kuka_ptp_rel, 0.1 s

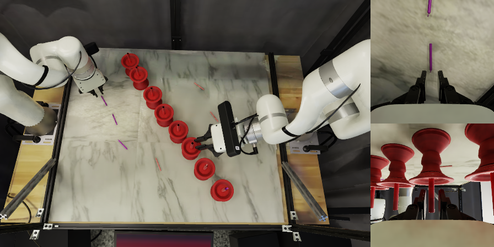R joints 17 -11 -21 -166 31 173, -109 -103 108, -13 87 -47, -99 -14 0, 19. L joints 30 -27 -8 -1 35 -93, 127 314 39, 0 0 -100, -55 84 0, 18. Camera -341 -27 947, 35 -3 -94, 1 -100 3

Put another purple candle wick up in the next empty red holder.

R: PTP_REL {A1 -0.11, A2 1.04, A3 -0.62, A4 -0.39, A5 0.44, A6 0.35}
R: GRIP(19.3)
L: PTP_REL {A1 -0.34, A2 1.08, A3 0.03, A4 -0.02, A5 -1.26, A6 -0.35}
L: GRIP(19.4)
